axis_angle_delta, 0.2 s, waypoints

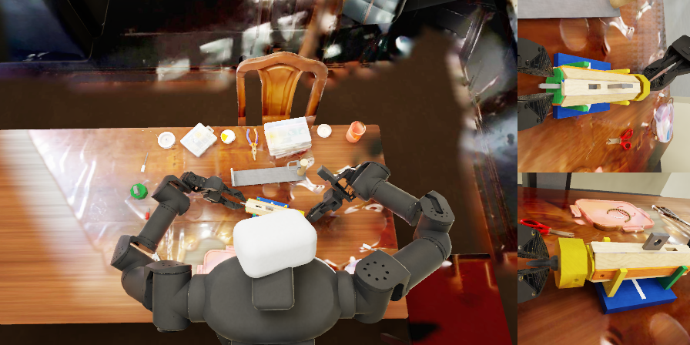R 266 -174 59, -43 65 -62, 69 -20 -69, 9. L 340 89 66, -23 -79 -57, -96 28 0, 19. Camera 28 25 1325, 33 0 -94, -2 -100 0

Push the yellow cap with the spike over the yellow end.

right position: 0.3 1.0 0.1; rotation: 0.54 -0.77 0.32 0.3; gripper: 0.0
left position: -0.4 -0.7 -0.1; rotation: 0.98 -0.02 -0.19 0.5; gripper: 2.0
